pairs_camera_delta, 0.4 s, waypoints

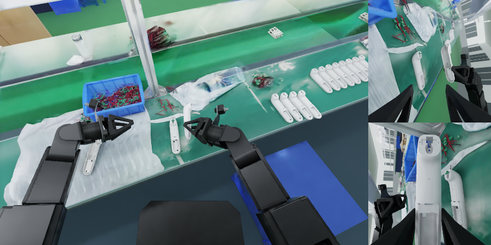R 17 16 584, -80 -21 57, 44 44 78, 34. L -192 8 566, 83 -19 52, 46 -30 -84, 46. Base. Camera 626, -1 -50 -87

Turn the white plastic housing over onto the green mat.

R: position x=+13 y=+11 z=+18 rotation rx=+0.9 ry=+16.6 rz=-9.7 grip=-10 | L: position x=-89 y=+31 z=-8 rotation rx=+4.3 ry=-14.2 rz=+13.2 grip=+1 | base forward=+0 left=+0 turn_left=+0.0
